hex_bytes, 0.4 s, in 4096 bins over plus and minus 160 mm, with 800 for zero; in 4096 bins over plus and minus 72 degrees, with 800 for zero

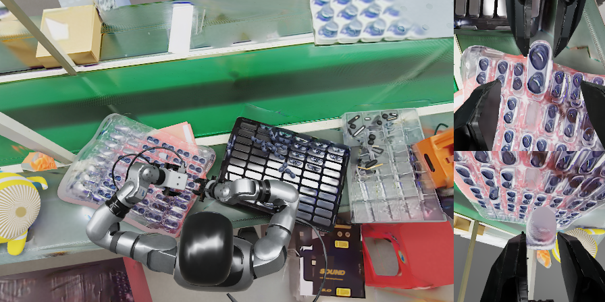R -109 966 181, -69 68 25, -25 11 -96, 24. L -149 938 187, 52 85 2, -20 15 -97, 66. Camera 1139, 0 95 30, 100 0 0

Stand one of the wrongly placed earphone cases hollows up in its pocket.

7FD8018037F77FC7F4DFA80E7F17F97FF7FA8162C0
